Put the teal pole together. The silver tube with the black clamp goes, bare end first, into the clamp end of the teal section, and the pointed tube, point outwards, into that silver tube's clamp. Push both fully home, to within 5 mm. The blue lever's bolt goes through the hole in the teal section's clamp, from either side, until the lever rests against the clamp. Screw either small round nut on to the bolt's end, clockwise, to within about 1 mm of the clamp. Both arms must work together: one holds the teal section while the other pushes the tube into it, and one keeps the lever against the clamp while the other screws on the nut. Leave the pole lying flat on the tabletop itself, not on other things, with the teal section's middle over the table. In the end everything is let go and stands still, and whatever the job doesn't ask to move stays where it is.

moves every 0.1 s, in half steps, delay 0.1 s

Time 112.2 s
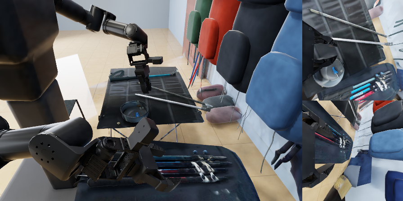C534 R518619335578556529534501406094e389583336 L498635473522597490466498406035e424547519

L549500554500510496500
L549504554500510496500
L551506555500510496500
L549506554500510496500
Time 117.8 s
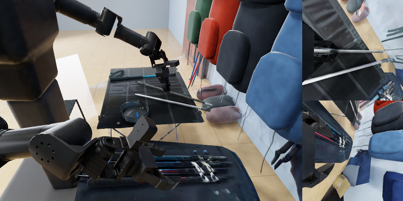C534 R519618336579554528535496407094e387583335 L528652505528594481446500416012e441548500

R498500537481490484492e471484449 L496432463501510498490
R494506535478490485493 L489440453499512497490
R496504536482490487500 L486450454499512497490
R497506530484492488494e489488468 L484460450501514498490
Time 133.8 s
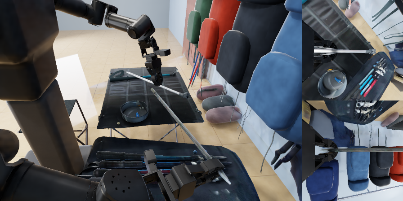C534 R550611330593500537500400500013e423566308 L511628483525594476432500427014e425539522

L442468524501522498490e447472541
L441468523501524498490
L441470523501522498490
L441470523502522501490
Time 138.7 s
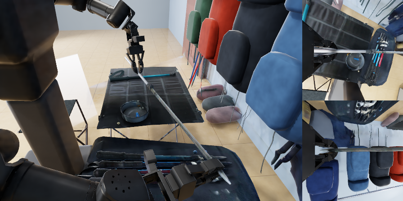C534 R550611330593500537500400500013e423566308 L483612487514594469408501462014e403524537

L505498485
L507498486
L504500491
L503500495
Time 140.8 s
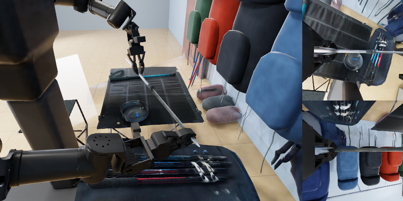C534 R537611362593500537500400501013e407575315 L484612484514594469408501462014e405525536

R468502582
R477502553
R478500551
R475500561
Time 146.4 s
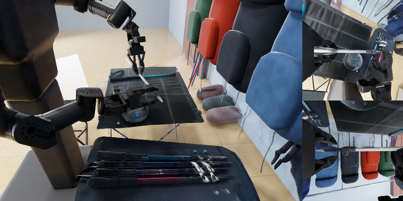C534 R509611432592500538500400500045e404584346 L484612484514594469407501462014e405525536

R488500530e516498518
R492500523e519498511
R493496519
R498500510
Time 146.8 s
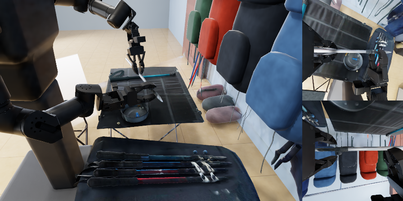C534 R507611438592500538500400500045e406584350 L484612484514594469407501462014e405525536

R498500508
R498500508
R497498512e518496504
R498498510e522496504
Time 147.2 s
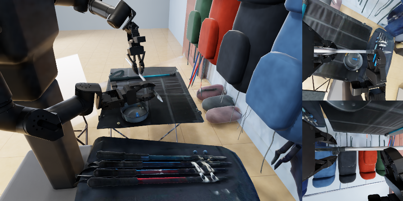C534 R506611440592500538500400500045e406584352 L484612484514594469407501462014e405525536

R497496512
R498502504500500500460
R500500500500502500460
R502500496500502500463
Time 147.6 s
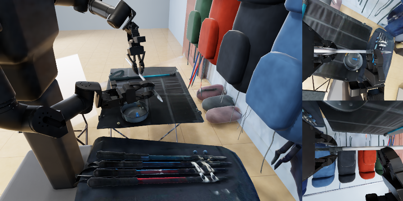C534 R505610442592500539500400500033e409584353 L484612484514594469407501462014e405525536

R502502496500502500471
R504500497500502500471
R502500496500500500471
R502500496
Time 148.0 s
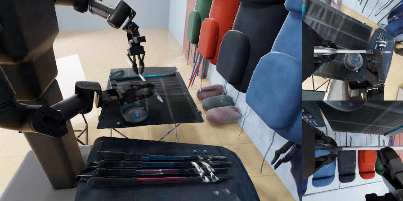C534 R505610442592500538500400500029e409584353 L484612484514594469408501462014e405525536

R502500496
R504500497
R504500497
R504500497
R502500496
R502500496
R502500496
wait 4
L499500502500500500525
L499500502500500500525
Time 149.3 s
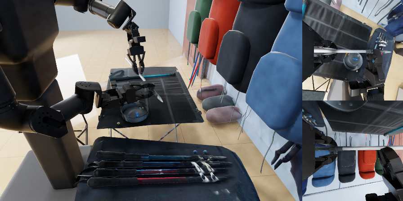C534 R505610442592500539500400500029e409584352 L484612484514594469407501462014e405525536

L499500502500500500521
L498500499500500500509
hold
hold
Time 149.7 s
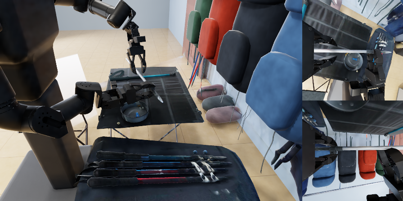C534 R505611441592500538500400500029e409584352 L484612484514594469407501462037e405525536

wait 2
L498490504
L497480507
L499472521498494499500
L499470530498488499500
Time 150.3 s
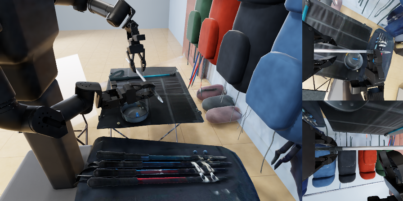C534 R505611441592500538500400500029e409584352 L484609486514594469408501461038e403523537

R507496490 L504476548499480497500
R514492480e525494476 L507482554498474495500
R527488457496500498490e535492455 L509496564498468495500
R536476446494498495490 L509508566497466496500
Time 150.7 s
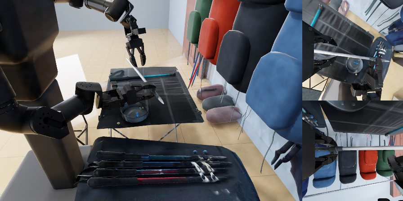C534 R506611440592501538501400500029e410583350 L484605494520593470414502450038e398519538

R525484461 L504508542498478499500
R526482459496500498490 L503506535498482499500
R532480451496498498490 L506508538498480499500
R544476435495500496490 L507510550499476497500
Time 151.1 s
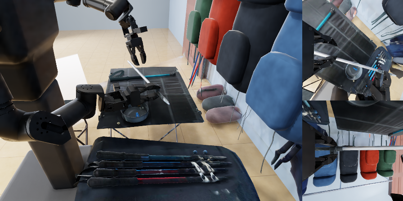C534 R512607430592500540499400504029e415581340 L486606505528592473426503433038e395517539

R528482460 L502506528499486497500
R527482462496500498490 L502508529498486499500
R532482451 L505510536498478499500
R543476432495500497490 L504514548498474499500
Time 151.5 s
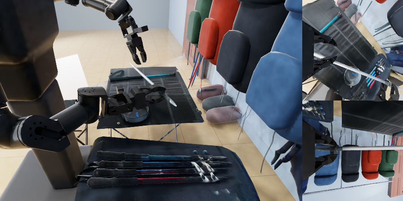C534 R518604421591500540498400506029e417579332 L488607512534591476436504424038e393516539

R528482460 L501510527498486499500
R528482460497500496490 L502514529500486500500
R532478451497498496490 L505520536498480499500
R544474430495500496490 L505526546499476497500
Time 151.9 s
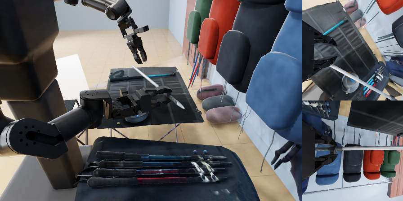C534 R522601414591500542497400508029e419576325 L489609518537591480445504417038e392516539

R529480458 L501520527498486499500
R528480460496500498490 L501524527498486499500
R532478451496498498490 L505530536496478498500
R544472430495500496490 L502538543498476499500
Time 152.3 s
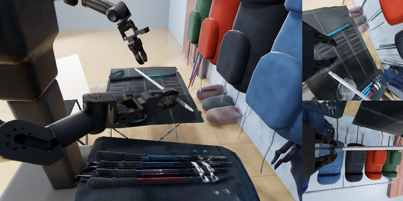C534 R528598404590500543495401510029e421572317 L490612525542590484457504410038e392516539

R527480457 L501526527500486500500
R528480460497500496490 L501526525498486499500
R533480449495498497490 L506532534496480498500
R545472428493500497490 L503542546498476499500
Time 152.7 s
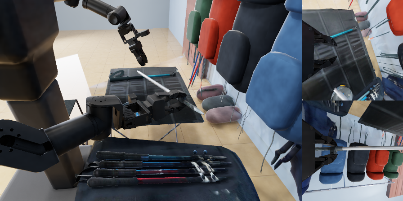C534 R533595395590500544494401513029e423568311 L491618532545589489470504405038e393518539

R530482455 L501528527498486499500
R529482458497502496490 L499528526498486499500
R534482447497500496490 L505532536498478499500
R544476426495502497490 L504540544498476499500
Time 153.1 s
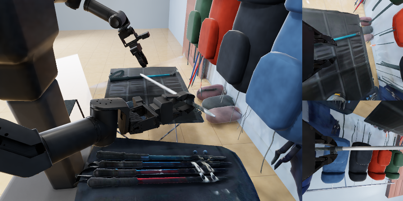C534 R539591386589500545492401515029e424563306 L492623540547588494483503402038e394521539

R529482452 L503526526498486499500
R528482456495500496490 L501528527498486499500
R534482447 L505532536499480497500
R547476425495502497490 L501540545498476499500
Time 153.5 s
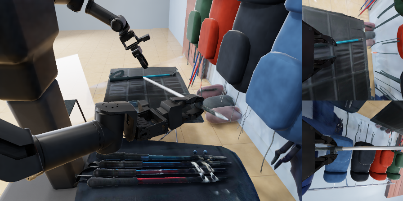C534 R546588375589500546490402518029e426558301 L494630548549587501498502400038e397525538

R531480453 L499526526498486499500e503526493
R529480454495500497490 L500522522500488500500e501526494
R532480447 L501526525498484499500
R542476429495502496490e507484490 L501528525498484499500
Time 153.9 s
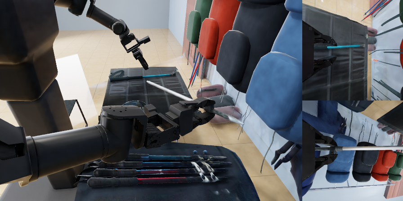C534 R550585368588500547490403520029e427554299 L495634554550587506509501400038e398529537

R529480452495502496490 L502518519498490499500
R523486460 L502510510498494499500
R521486466 L503508508498494499500
R523484460496502498490 L502510505
